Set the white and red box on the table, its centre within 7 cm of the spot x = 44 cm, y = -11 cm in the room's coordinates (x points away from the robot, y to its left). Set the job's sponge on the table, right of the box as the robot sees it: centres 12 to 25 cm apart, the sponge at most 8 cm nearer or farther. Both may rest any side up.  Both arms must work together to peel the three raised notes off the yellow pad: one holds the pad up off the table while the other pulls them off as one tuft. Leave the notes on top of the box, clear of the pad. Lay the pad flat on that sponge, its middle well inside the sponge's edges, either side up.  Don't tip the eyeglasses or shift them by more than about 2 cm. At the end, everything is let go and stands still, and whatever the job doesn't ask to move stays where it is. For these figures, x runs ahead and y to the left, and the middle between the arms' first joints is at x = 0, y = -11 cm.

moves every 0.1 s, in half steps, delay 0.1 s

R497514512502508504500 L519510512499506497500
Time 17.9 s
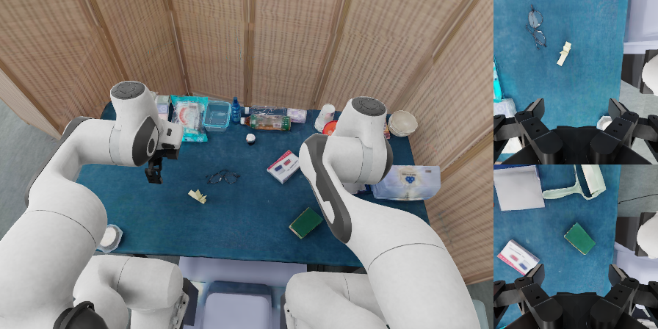C561 R560703346498600496493495400085e553615232 L437702358499600498492498400085e427614242

R495526523505516508500 L537518523499510494500
R491542534505526510490 L561530535496518491500
R490556539506532513490 L579540547493522489500
R491566541505534515493 L587546554491524488500
R494552529502526513500 L567536544494518491500
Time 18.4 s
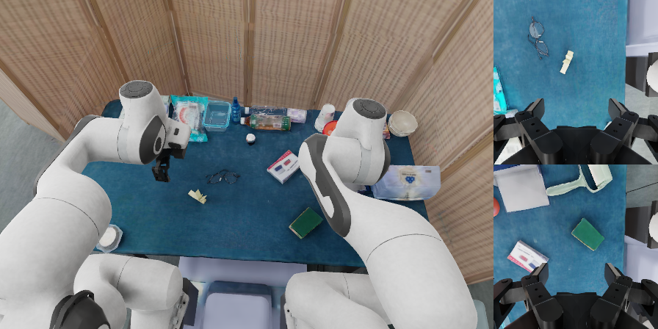C561 R559706351494600501482500402075e553614235 L444705361502600498485498401085e426612247

R494552529503526514494 L568536547495518490488
R493550534505530515494 L571536549493520489488
R492556540507534516500 L581538552494524487491
R495546527503526511500 L565532543495518490500
R495550527503526511493 L569536545495518490495
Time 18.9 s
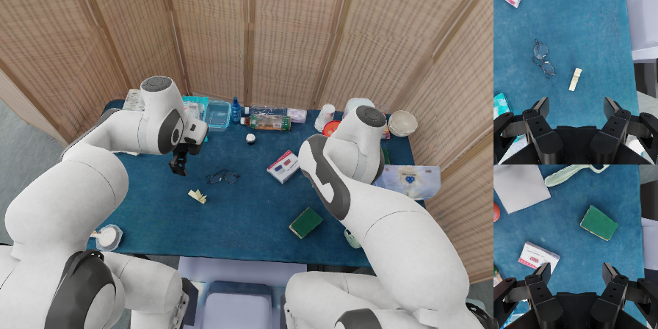C561 R557714358487599507467502406069e554611242 L456711368507600494473496404073e427608262

R493552531504528512493 L572540547494520487495
R491556537505532515500 L582542553494524487500
R493548526504526512500 L567536544495518490500
R492550528504526512494 L569538548495520490495
R489552533504528512494 L574540548494520487495
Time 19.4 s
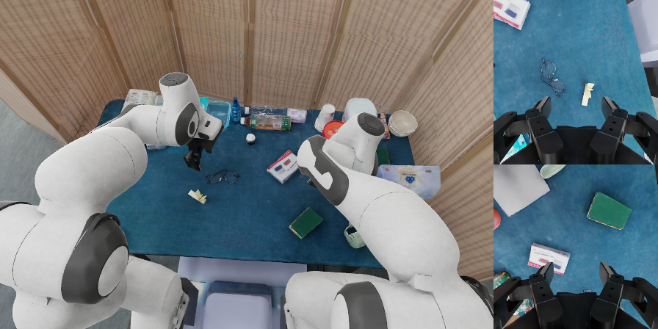C561 R557721364482598513452503412061e554609250 L467717375512599490461495408067e430607275

R486556538505532515500 L582542553494524487500
R487548529503526511500 L567536544495518490500
R486558531503526511493 L570538546495518490495
R486566538503528514493 L574540548496520488495
R483576546505530515500 L582544553495522485500
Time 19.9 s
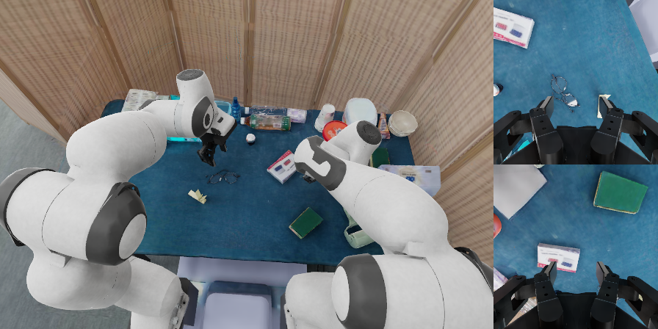C561 R555728371478596520439503421051e555607260 L478722382516598485450495414059e435608289

R489564533503522511500 L566538546496518488500
R491574537501516506500 L569540548495518490495
R493578545501514506500 L573542550496520488495
R492588554503514507500 L583544552494522487500
R495576546501508503500 L570536543495518490500
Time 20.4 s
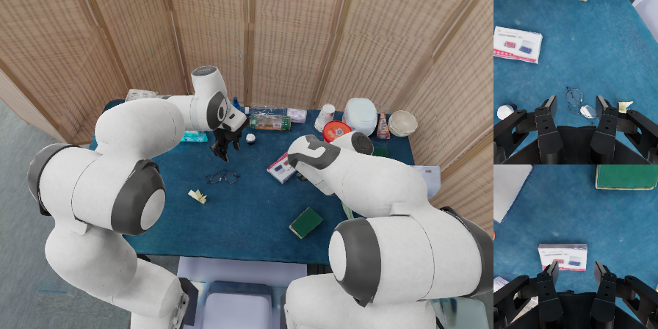C561 R552739377475593527427500431049e556607274 L489728389520596481440496420052e440612301

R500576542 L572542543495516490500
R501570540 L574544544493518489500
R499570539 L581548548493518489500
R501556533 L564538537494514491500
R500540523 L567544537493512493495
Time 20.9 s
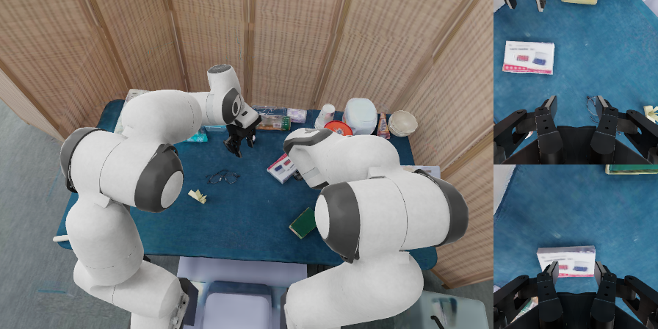C561 R552751383474593528425499434049e553610290 L502735397522595477431499428052e446618314

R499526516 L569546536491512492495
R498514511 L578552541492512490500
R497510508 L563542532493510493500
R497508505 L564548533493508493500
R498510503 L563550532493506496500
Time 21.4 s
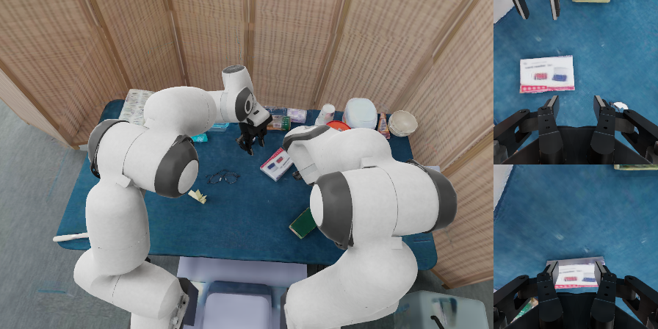C561 R552753385475593527425499433049e553612295 L512742403524594475427500431047e451625323

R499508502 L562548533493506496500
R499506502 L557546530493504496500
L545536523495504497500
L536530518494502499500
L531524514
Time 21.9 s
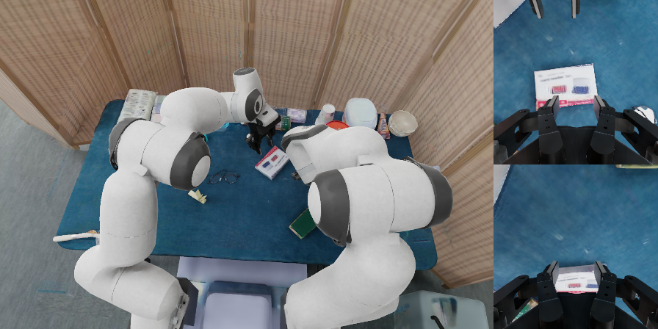C561 R551755385475593527426500433049e552613296 L520749408525593474426501433047e455633331

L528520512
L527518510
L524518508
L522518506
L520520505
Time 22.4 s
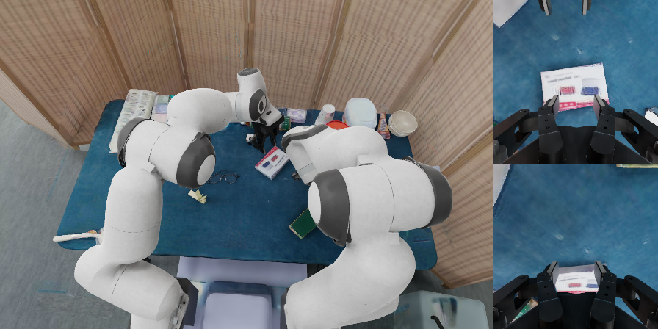C561 R551755385475593527426500433049e552613296 L524752410525593474425501434047e457637334

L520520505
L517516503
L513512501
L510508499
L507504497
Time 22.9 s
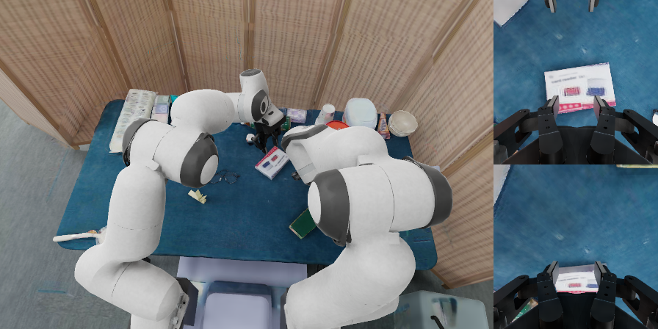C561 R551755385475593527426500433049e552613296 L526754411526593473425502434047e458640335

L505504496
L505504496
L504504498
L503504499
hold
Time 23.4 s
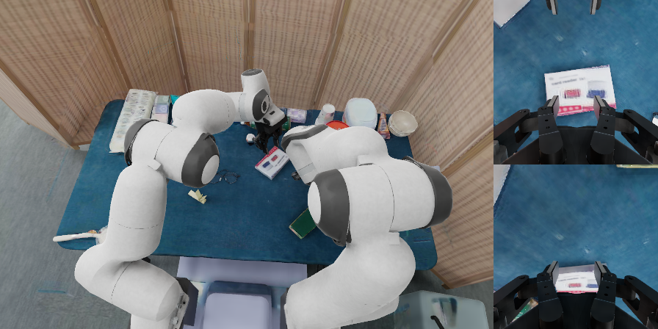C561 R551755385475593527426500433049e552613296 L527754411525592471426500433047e459641336

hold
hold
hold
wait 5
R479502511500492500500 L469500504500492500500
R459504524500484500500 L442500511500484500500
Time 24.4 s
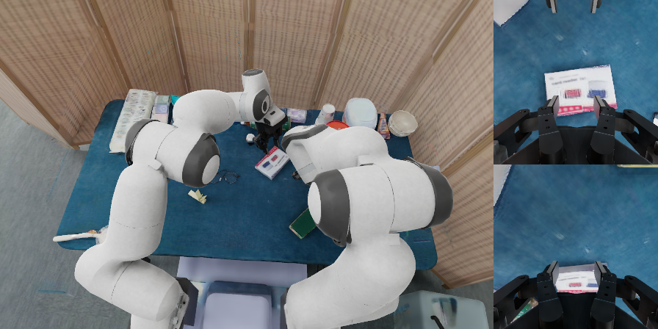C561 R551754385475593528426500433049e552613296 L527755411525593471426499433047e459641336

R439506538500476500500 L415502516500476500500
R426508548499472502500 L398502517501472498500
R443538540497478501500 L423522506502478497500
R466566528497486501500 L455540496503484495500
R487570518496492500500 L486538489505490496500
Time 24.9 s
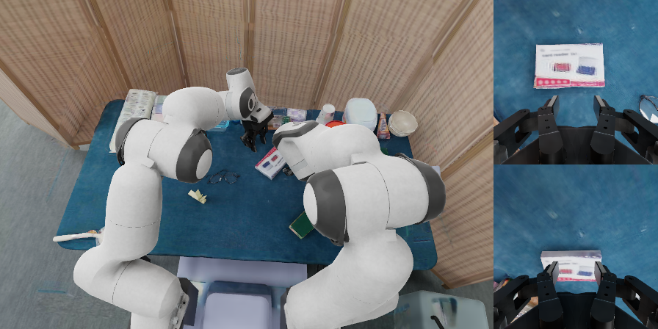C561 R542753390472592527433501425049e550613298 L513757416526593473433497425047e454640337

R499576513496496500500 L504544486506496494500
R502570515 L508546491506496494500
R502562520 L509548496504498493500
R500556519 L507546500504498493500
R500546519 L506538501504498493500
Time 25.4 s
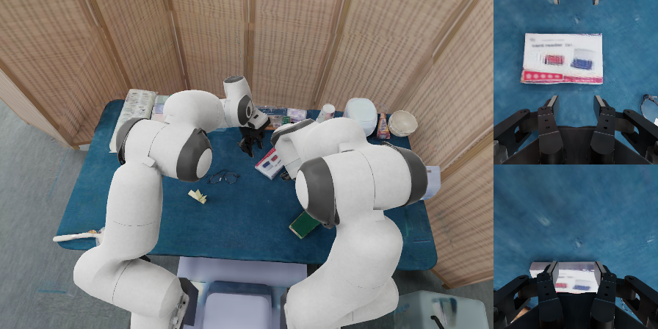C561 R541763389471593524435499424049e548618307 L512764414525593473435496424047e454642338

R497540520 L511530502505498491500
R496536521 L512524503505498491500
R496534521 L513522501507498493500
R495534520 L513524501507500493500
R495536520 L514524500507500493500
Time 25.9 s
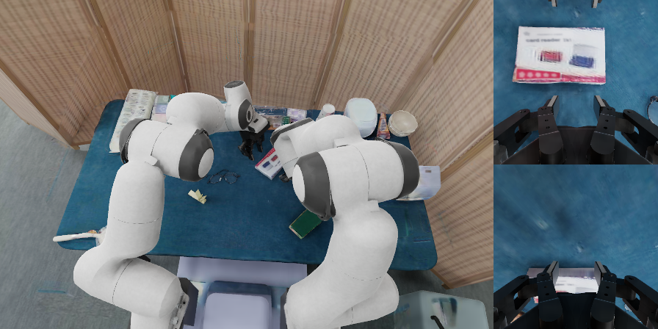C561 R541768390471593524435499424049e548620311 L512769413526593473436496424047e455644340

R496534518 L513524498505500491500
R497530517 L512518500504498493500
R499524516 L508512503504498493500
R500520514 L507508504507498493500
R500516514 L509506505507498493500
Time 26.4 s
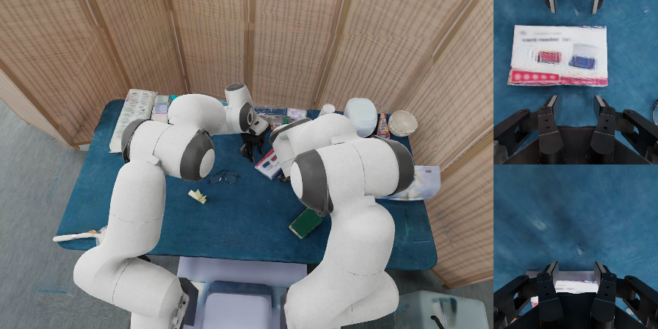C561 R540770391471593524435499424049e547622314 L513771412526593473435496424047e455645340

R500516514 L509506505507498493500
R500514512 L504506500503500495500
R500512507 L500506496
R500508504 L499504497
hold
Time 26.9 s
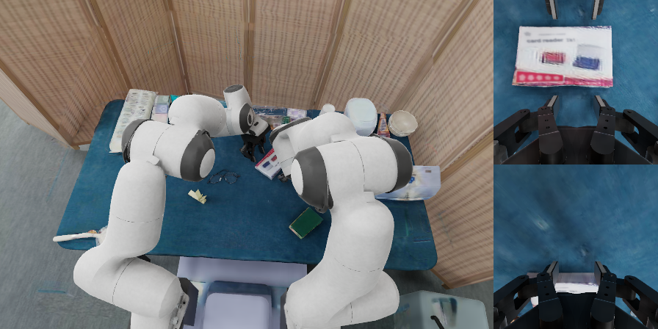C561 R540772392471593524435500424049e548623316 L514772413529592475436499423047e455645340

hold
R498496499
R499496497
R499496497
R499496497
R499496497
R499496497
R499496497
R499496497
R494496501 L508498495
R489496507 L517498487
R484496511 L522498483
R479498515 L523498479
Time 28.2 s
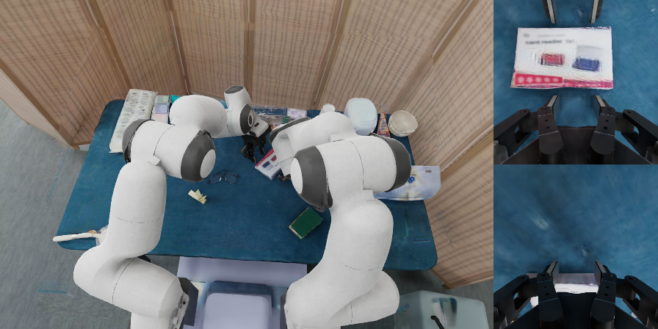C561 R539773393471593524435500424049e548624316 L515773412529593475435500424047e456645340

R480498513 L519498481
R484500511 L512498481
R483490501498498499500 L505484473500494500500
R482476491498494499500 L504472460500490500500
R481466474498486499500 L497460437499482502500
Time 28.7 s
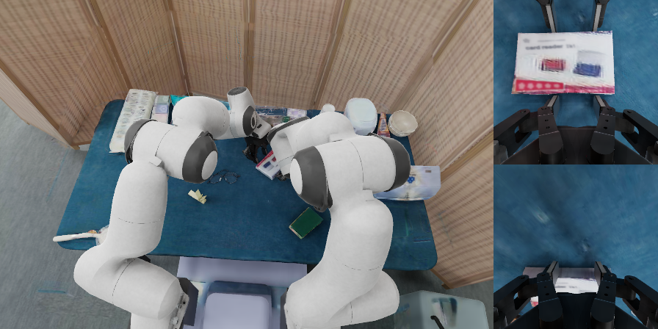C561 R538772394471593524436501423049e548624316 L517773411529593476435501424047e457644339

R480456457497480501500 L493452416497476501500
R475462438496474502500 L488458394497468501500
R471470425498468503500 L483466379496464500500
R472478438497472505500 L487476396496472500500
R468484438497470505500 L485480392496470502500
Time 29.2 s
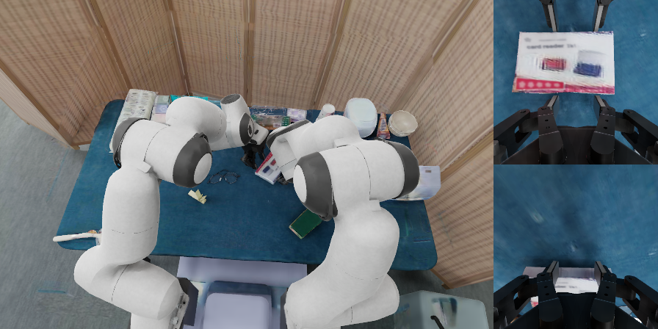C561 R538768387471593521446502416049e548620310 L514769401532593481447501415047e455635332

R463488437497466505500 L482482392497468501500
R466488448497472505500 L488484410497474501500
R459490444495470504500 L482482407497472501500
R453488443495466504500 L478482402497468501500
R457488455497472505500 L484482420497474501500
